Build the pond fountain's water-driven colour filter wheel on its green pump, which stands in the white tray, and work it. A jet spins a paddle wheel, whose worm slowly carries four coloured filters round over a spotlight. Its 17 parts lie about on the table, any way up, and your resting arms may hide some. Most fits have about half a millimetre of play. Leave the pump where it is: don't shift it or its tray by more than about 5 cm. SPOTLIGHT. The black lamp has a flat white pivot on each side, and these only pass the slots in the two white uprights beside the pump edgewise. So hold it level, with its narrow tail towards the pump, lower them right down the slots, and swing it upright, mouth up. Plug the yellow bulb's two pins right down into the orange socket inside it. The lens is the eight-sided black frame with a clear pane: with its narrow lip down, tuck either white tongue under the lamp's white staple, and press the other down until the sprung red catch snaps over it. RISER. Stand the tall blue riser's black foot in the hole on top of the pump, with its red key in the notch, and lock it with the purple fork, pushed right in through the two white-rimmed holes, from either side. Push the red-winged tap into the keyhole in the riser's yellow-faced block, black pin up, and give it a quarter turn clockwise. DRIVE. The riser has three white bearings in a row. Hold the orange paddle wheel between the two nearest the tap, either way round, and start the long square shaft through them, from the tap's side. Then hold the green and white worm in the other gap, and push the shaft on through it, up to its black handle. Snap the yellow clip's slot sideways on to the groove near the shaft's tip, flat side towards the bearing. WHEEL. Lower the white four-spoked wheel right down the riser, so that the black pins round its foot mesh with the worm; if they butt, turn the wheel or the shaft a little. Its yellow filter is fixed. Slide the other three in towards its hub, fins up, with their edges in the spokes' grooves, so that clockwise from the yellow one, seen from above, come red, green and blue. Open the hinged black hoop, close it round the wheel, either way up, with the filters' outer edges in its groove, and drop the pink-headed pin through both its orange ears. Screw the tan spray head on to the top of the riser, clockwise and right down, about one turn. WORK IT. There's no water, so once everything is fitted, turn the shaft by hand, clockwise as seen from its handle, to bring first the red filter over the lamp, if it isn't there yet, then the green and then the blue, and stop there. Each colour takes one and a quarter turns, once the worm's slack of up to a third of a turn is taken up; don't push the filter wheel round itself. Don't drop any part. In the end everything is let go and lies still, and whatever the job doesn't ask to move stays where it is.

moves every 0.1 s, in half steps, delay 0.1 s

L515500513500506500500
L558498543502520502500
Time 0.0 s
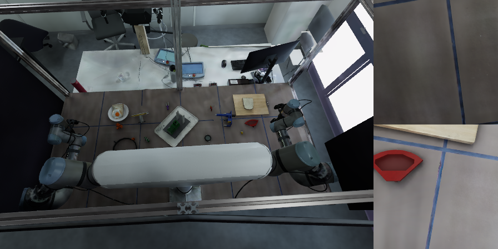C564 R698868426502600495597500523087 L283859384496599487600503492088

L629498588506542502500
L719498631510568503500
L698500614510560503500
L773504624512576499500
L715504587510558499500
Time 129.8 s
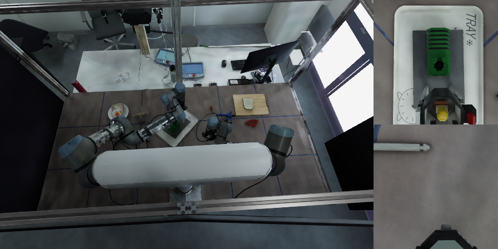C564 R554898411499600500406499466060 L491857456497600497421500562021

R500508500
R500508500
R500506500
R500504498
hold
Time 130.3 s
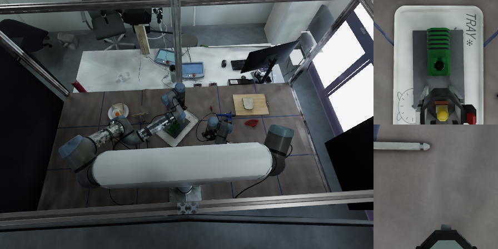C564 R554899411499600500406499466060 L491857456497600497421500562021

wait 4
L500492500
L500484500
L500456500
L500430502
L500436502
L500450502
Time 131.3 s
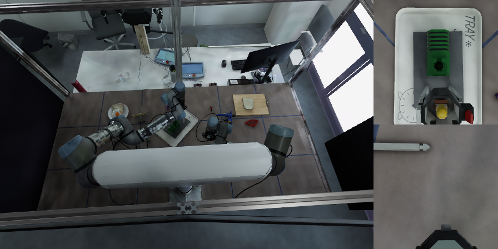C564 R554899411499600500406499466060 L491852456497600496421500562021

L500470502
L502482500
L502490500
L502494500
hold
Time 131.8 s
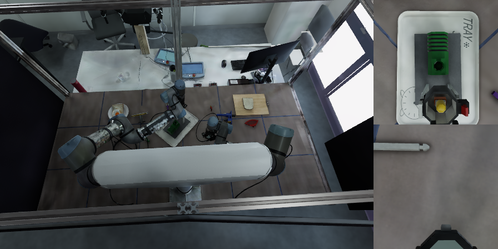C564 R554899411499600500406499466060 L491848456497600496421500562021

hold
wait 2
L452516527
L341542581504500498500
L228564626506500494500
L247560613506500496500
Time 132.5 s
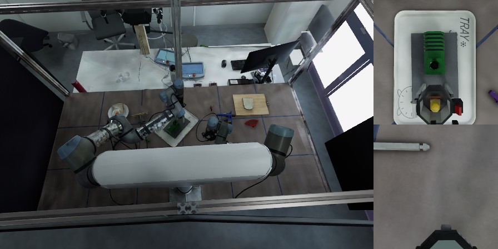C564 R554899411499600500406499466060 L482850461498600497421500562021

L303544583
L326534564
L384522539
L416516527
L449510515
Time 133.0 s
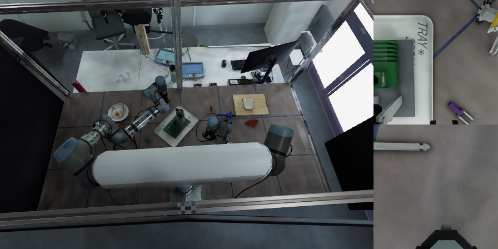C564 R554899411499600500406499466060 L454856473500600500422500562021

L472508506
L484506503
L490506501
L492506500
L496504500
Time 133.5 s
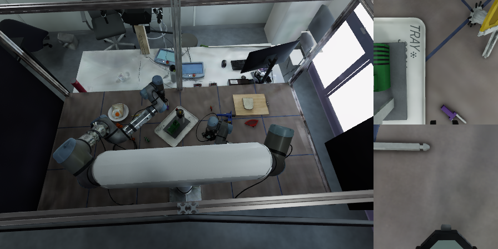C564 R554899411499600500406499466060 L451857474500600500422500562021

hold
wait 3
R500476500
R500450500
R500408500
R500372502
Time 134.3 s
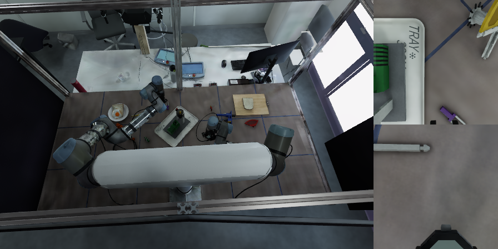C564 R554895411499600500406499466060 L450857474499600500422500562021

R498346502
R498330500
R500322500
R500318498
R500316498
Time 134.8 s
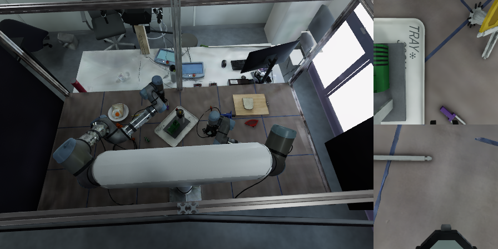C564 R554869411499600500406499466060 L450857474499600500421500562021

R500360498
R500360498
R502402500
R500430500
R500458500
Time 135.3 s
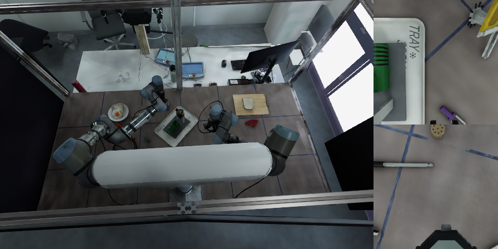C564 R554852411499600500406499466060 L451857474499600500422500562021

R500478500
R500488500
R500494500
hold
hold
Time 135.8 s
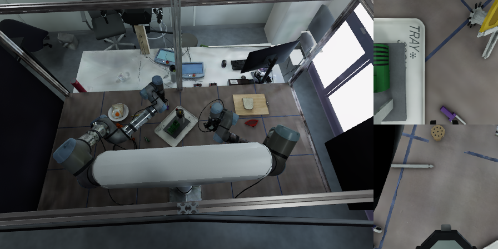C564 R554849411499600500406499466060 L451857474499600500422500562021

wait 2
R489504509502496500490
R460512532504490504490
R416524565508480508490
R368534604511468513490
R320540638515458517490
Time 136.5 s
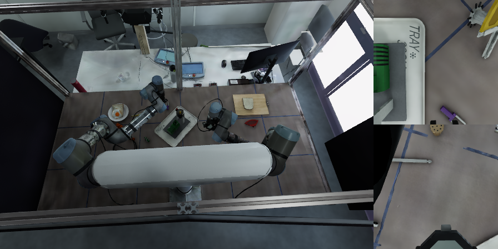C564 R548850416497600502408498461060 L451857474499600500422500562021

R284540662519448521490
R324530632515458517490
R312524637517454517490
R306516639519454517490
R293510642521450517490
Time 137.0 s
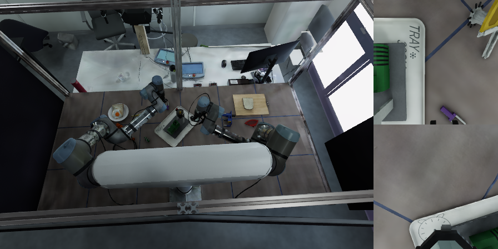C564 R516855439485598509422494438060 L451857474499600500422500562021

R296502636523452517490
R321496618521456515490
R363494590517466513490
R410494559512478509490
R448496535508488504490
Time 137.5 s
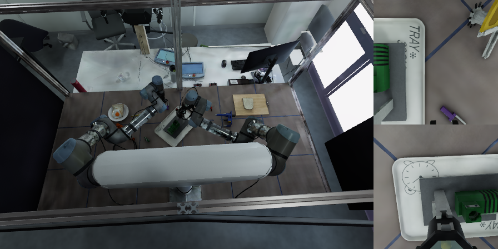C564 R492855455475596514437495423060 L451857474499600500422500562021

R473498518504494502490
R487500509
R494502506
R498502504
hold
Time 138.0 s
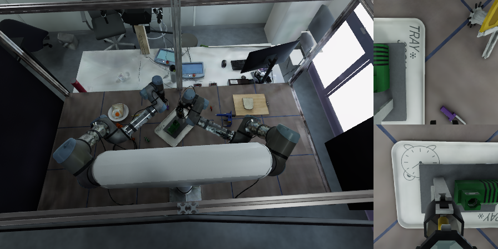C564 R489855456474595515438495422060 L451857474499600500422500562021

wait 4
R500502498
R500504498
R500506498
R500508498
R500510498
R500512498
R500514496
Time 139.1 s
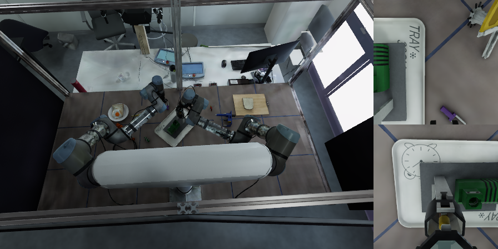C564 R489855457474595515438496422060 L451857474500600500422500562021

R500514496
R500514496
R500514496
R500514496
R500514496
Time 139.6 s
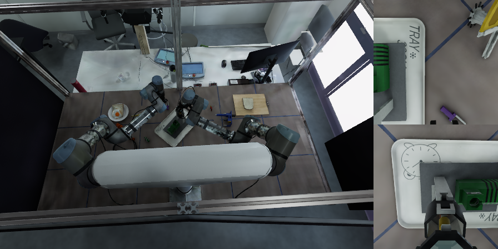C564 R489857457474595515438496422060 L451857474500600500422500562021

R500514496
R500514496
R500514496
R500514496
R500514496
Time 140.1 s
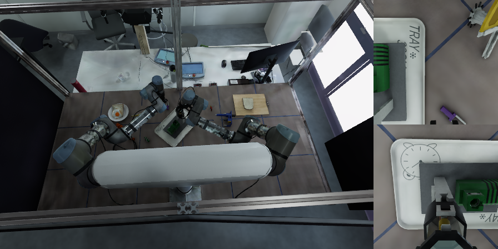C564 R489858457474595515438496422060 L451857474500600500422500562021

R500514496
R500514496
R502514496
R502514496
R502514496
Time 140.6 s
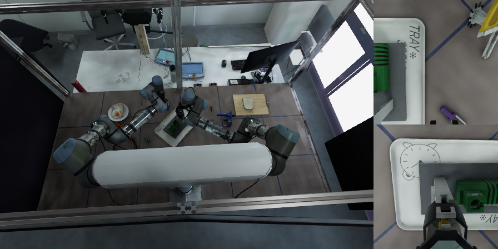C564 R489859457474595515438496422060 L451857474499600500422500562021

R500514496
R500514496
R500514496
R500514496
R500514496
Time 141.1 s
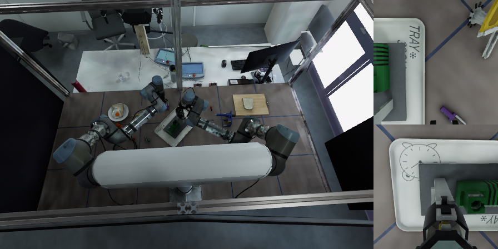C564 R489860457474595515438496422060 L451857474499600500422500562021

R500512498
R500512498
R500512496
R500510496
R500510496
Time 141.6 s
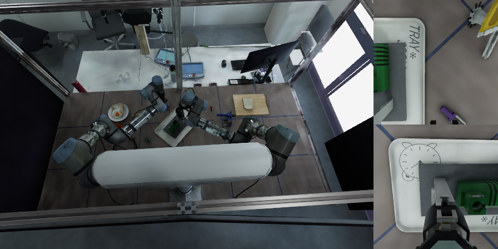C564 R489861457474595515438496422060 L451857474499600500422500562021

R502510496
R502510496
R502510496
R500510498
R500508498
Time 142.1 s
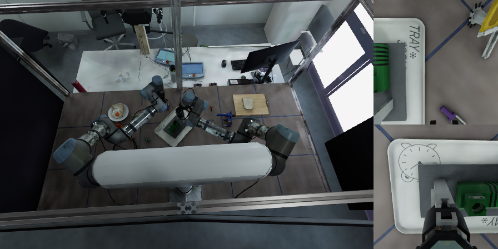C564 R489862456474595515438495422060 L451857474499600500422500562021

R500506500
R500500500
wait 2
R500496500
R500496500
R502496498
R502494498
R504496496
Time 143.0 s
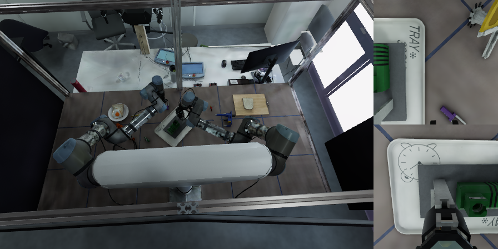C564 R489863456474595515438496422060 L451857474499600500422500562021

R504498496496500498490
R504498496
R504500496494498496490
R504500496494498494490
R506502496494498494490
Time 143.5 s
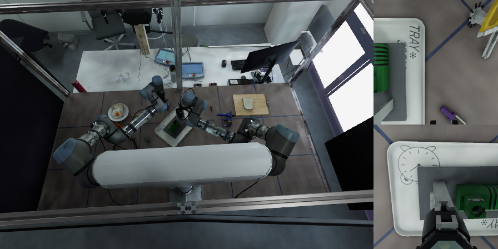C564 R489863456475596513438495421060 L451857474499600500422500562021

R504500498496500496490
R504500498
hold
hold
hold
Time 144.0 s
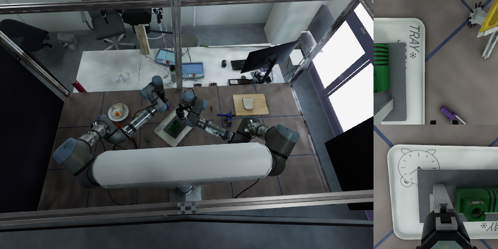C564 R490863455477596512438495421060 L451857474499600500422500562021

R502502500494500492490
R502502500489500485490
R502504500487498483490
R502504500483498481490
R502504500483498479490
R502504500483500479490
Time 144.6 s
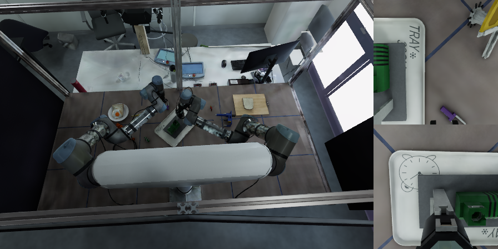C564 R490864455484598506438495421060 L451857474499600500422500562021

R502504500483500479490
R502504500483500479490
R502502500487500485490
R502502500491500489490
R500500500494500494490
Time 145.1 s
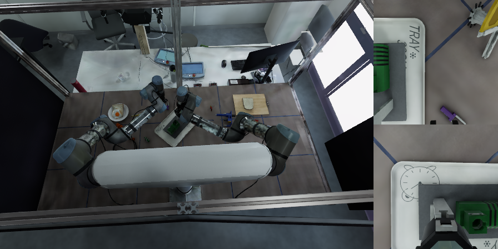C564 R490865455494600498438495422060 L451857474499600500422500562021

R500502500
hold
R500504500
R500500500
hold
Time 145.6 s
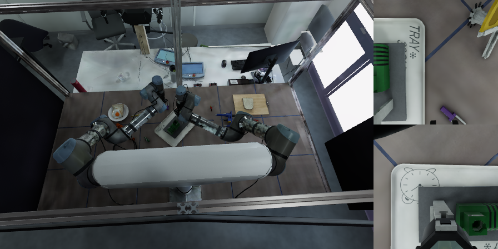C564 R490865455495600498438495422060 L451857474499600500422500562021

R500498500
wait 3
R500498498502500498490
R500498498504500496490
R498498496506500494490
R498498496508500494490
R498498496506500494490
hold
hold
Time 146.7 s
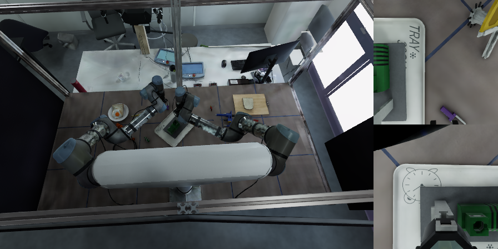C564 R490865455497600501438499422060 L451857474499600500422500562021

hold
hold
R500498500500500500514
R500498500500500500512
R500498500500500500512
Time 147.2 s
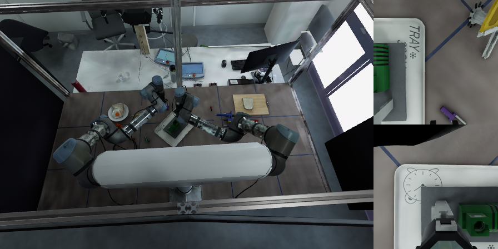C564 R490865455498600501438500422060 L451857474499600500422500562021

R500498500500500500512
R500498498500500500512
hold
hold
hold
hold
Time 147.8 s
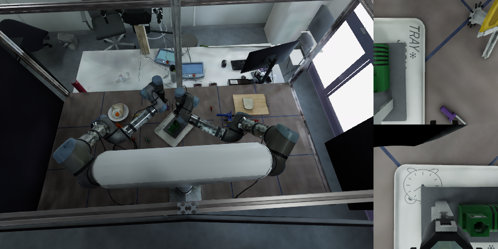C564 R490865454498600501438500422072 L451857474499600500422500562021

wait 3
R500494502
R500486502
R500464500
R500442502
R500444502
R498454504
R498470502
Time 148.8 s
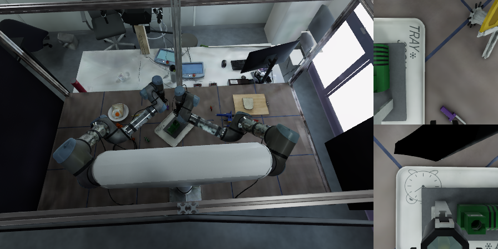C564 R490859454498600501438500422072 L451857474499600500422500562021

R498482504
R498488504
R498490504
R498492504
R498496502
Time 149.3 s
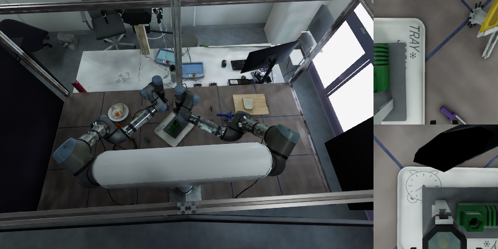C564 R490857454498600501438500422072 L451857474499600500422500562021

hold
hold
hold
hold
R500484500500500500469
R502466500500500500469
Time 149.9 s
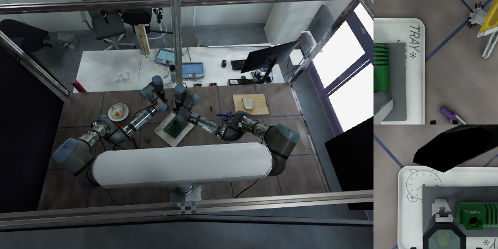C564 R490857455498600501438500422072 L451857474499600500422500562021

R502428500500500500469
R502396500
R500372500500500500479
R500358498500500500493
R500350498
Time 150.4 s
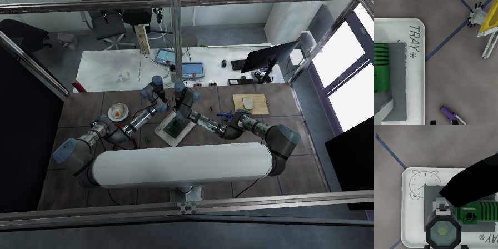C564 R490844455498600501438500422041 L451857474499600500422500562021

R502348498
R502384498
R502420498
R502454498
R500476500
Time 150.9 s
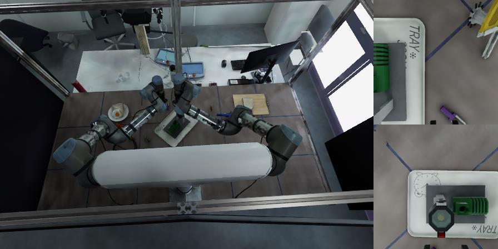C564 R490826455498600501438500422041 L451857474499600500422500562021

R500490500
hold
R500506500
R500510500
R500510500
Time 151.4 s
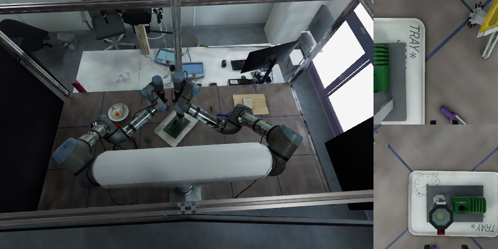C564 R490824455497600502438500421041 L451857474499600500422500562021

R500510500
R502510500
R502508498
R502506500
hold
hold
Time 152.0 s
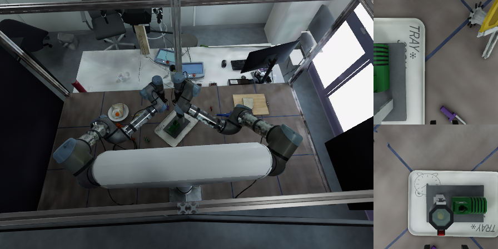C564 R490825455498600501438500422041 L451857474499600500422500562021

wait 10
R506506502500500498500
R524532507504500494500
R551570517509502484500
R587618527515502475500
R622664533522500465500
R658698537531498458500
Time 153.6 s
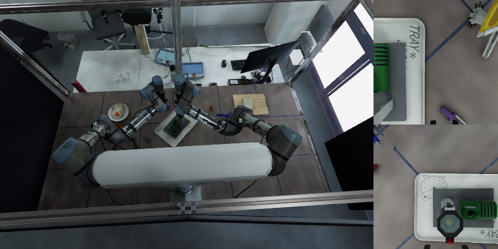C564 R499836458507600507438510422041 L451857474499600500422500562021

R630662530524498465500
R655676527530496460500
R677684524535494454500
R645648519528494462500
R669658516535492456500
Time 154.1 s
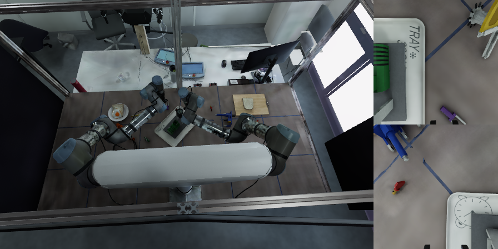C564 R520860462526594522444533424041 L451857474499600500422500562021

R690658511539488452500
R714660506545484447500
R672624502537486456500
R678612498539482454500
R675598492541478454500
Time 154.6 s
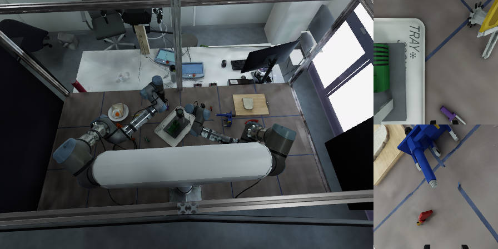C564 R550883464546578543461561431041 L451857474499600500422500562021

R681588487543474452500
R677574482545472453500
R661556479543472456500
R638538478538474462500
R607524478532478470500
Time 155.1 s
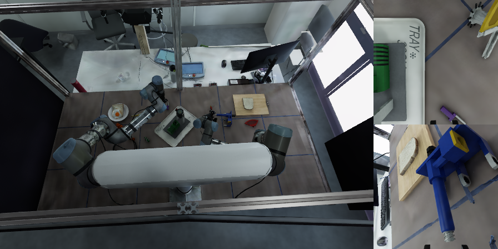C564 R573893463554556563485580442041 L451857474499600500422500562021

R577514480523482477500
R547508485515488487500
R527506490508492492500
R514504493504496496500
R506504496
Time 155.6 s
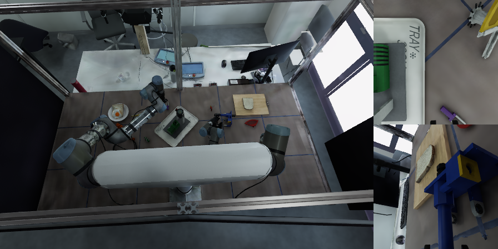C564 R582895461554544572496586449041 L451857474499600500422500562021

R504504496
R502502496
R502502496
hold
hold
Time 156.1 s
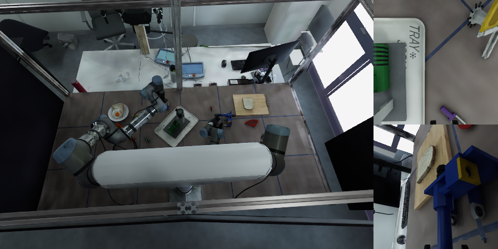C564 R583895460554544572497586450041 L451857474499600500422500562021

hold
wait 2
L500492500500500498514
L500484500500500498514
L500456500500500498514
L498432502500500500514
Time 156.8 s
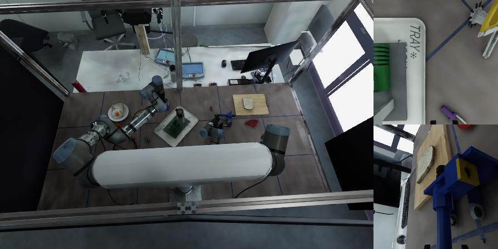C564 R583895460554544572497586450041 L451856474500600500422500562027

L496438502500500500507
L500450502
L502466502
L502480500
L502488500
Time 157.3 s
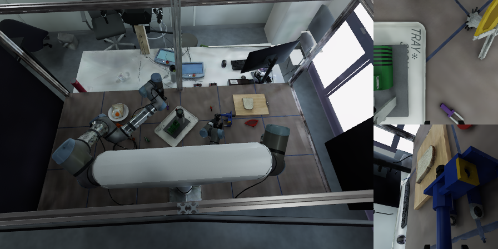C564 R583895460554544572497586450041 L450849474500600499422500562035

L502492500
L502496500
hold
hold
hold
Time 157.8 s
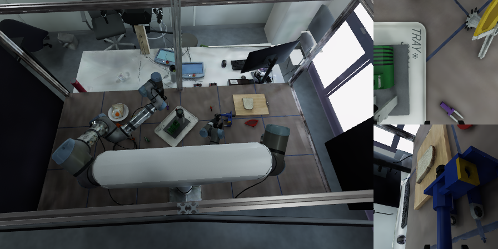C564 R583895460554544572497586450041 L451848474500600500422500562035

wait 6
L500504500
L500510502502506502500
L500516504502514502500
L500526506504526504500
L500536508506538504500
L501546510508548506500
L499556512510558509500
L501566514511568511500
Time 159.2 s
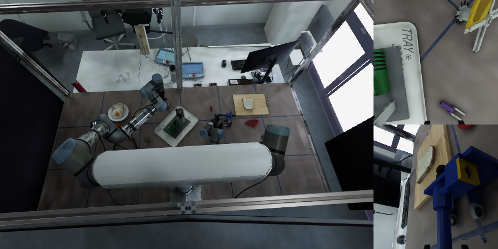C564 R583895460554544572497586450041 L451853475498600503433497575035

L501574516513578513500
L503580516513584515500
L505584516513592519500
L507588516515596521500
L507590516515600523500
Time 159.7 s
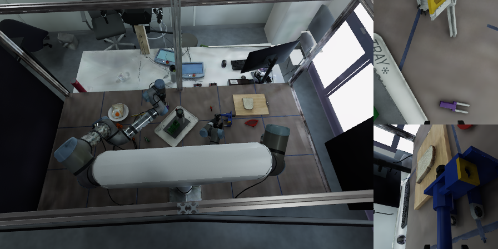C564 R583895460554544572497586450041 L452864478494599512471487595035

L509592515515604525500
L511592513514606527500
L513592511514606529500
L513592511514606531500
L516590509514606531500
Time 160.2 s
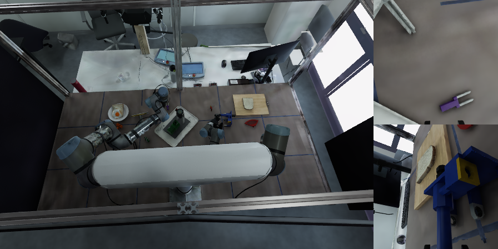C564 R583895460554544572497586450041 L454879480490596525532479592035

L516586505514604533500
L516582503514600535500
L516578501514596535500
L516572499512590535500
L516568497512584535500
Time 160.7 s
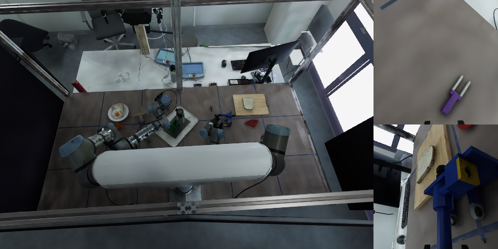C564 R583895460554544572497586450041 L456890481490593536573482566035

L514562495512578533500
L514556493512572531500
L512548493510564529500
L510542493508556527500
L508534492507546522500
